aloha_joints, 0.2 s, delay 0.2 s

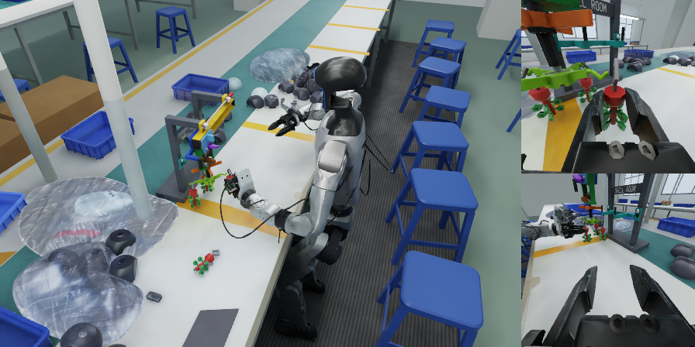R joints 8 -70 16 6 63 -27 51, 254 -209 129, 60 78 -19, 79 -61 -1, 44. L joints -12 40 -28 1 -34 -14 -12, 336 74 93, 79 -62 0, -62 -79 0, 25. Camera -34 966 893, 22 -75 -63, -96 -28 0
[-0.215, 0.691, -0.493, 0.023, -0.599, -0.248, -0.217, 0.31, 0.137, -1.217, 0.282, 0.099, 1.108, -0.466, 0.897, 0.53]

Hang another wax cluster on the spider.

[-0.255, 0.672, -0.478, 0.138, -0.617, -0.289, -0.287, 0.00, 0.137, -1.217, 0.282, 0.099, 1.108, -0.466, 0.897, 0.54]
